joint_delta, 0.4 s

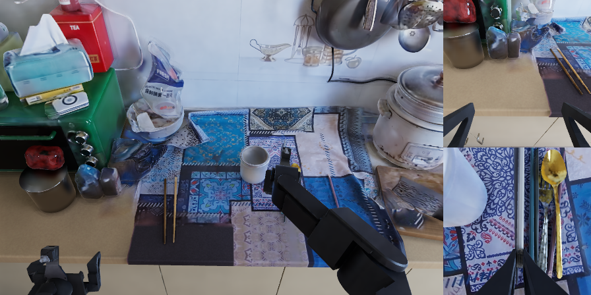R joints -59 19 65 -57 -64 -44 55, 642 -197 44, 46 -8 -89, -18 -98 -1, 8. L joints -14 -17 16 123 24 -4 -44, 369 322 126, 94 -1 -35, 0 -100 2, 100. Camera -2 -21 872, 70 1 -71, 1 -100 1

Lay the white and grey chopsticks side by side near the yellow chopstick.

R491502500497501499500492 L500500500500500500500499
